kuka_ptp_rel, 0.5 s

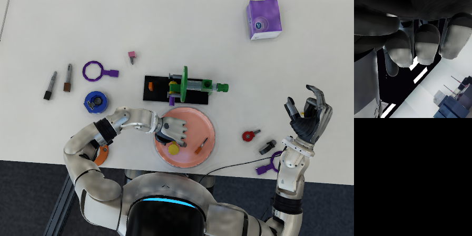R joints 19 -54 -19 -23 17 10 -19, 302 -277 269, 80 56 -21, -57 62 -53, 38, tips -14 -72 126, -14 -123 125, -1 -82 78, 13 -84 74, 29 -88 66. L joints -30 40 -52 -2 36 -41 -32, 156 6 33, -54 -4 -84, 7 -100 0, 41, tips 18 63 135, 17 117 134, 20 80 83, 32 82 74, 44 86 63. Camera 132 -11 899, 12 2 -99, 13 -99 0

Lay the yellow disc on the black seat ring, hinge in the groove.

R: GRIP(40.2)
L: PTP_REL {A1 0.10, A2 0.06, A3 0.01, A4 -0.21, A5 0.05, A6 0.18, A7 -0.07}
L: GRIP(44.4)
